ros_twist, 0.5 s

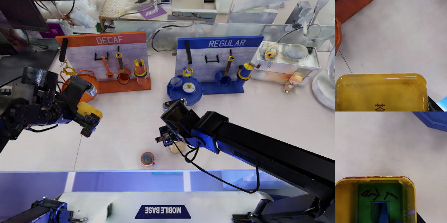R 267 -49 105, 46 15 -88, 33 -94 1, 58. L 270 227 198, 44 -23 -87, -50 -86 -3, 83. Camera 0 -5 716, 48 -2 -88, 1 -100 2

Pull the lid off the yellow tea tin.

right_twist: {linear: {x: -0.002, y: 0.003, z: -0.001}, angular: {x: -0.02, y: 0.01, z: 1.01}}
right_gripper: {position: 0.045}
left_twist: {linear: {x: 0.000, y: 0.000, z: 0.000}, angular: {x: 0.00, y: 0.00, z: 0.00}}
left_gripper: {position: 0.068}
